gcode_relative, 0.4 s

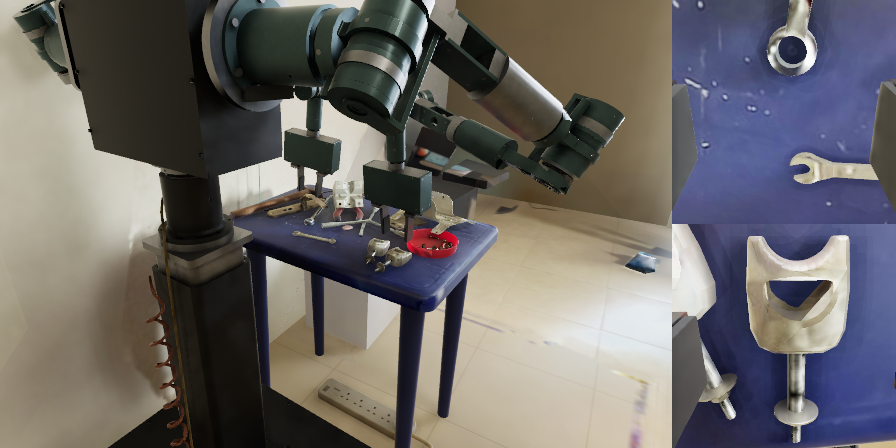R 369 -230 84, 11 -1 -99, -12 -99 0, 56. L 437 82 109, 4 14 -99, 12 -98 -13, 49. Camera -451 -650 488, 75 54 -39, 58 -81 0

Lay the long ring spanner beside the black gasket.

T1 G91 G1 X0.0 Y0.0 Z0.0 A0.0 B0.0 C0.0 S55.9
T2 G91 G1 X2.5 Y0.5 Z-17.6 A0.2 B-0.2 C-0.1 S48.6
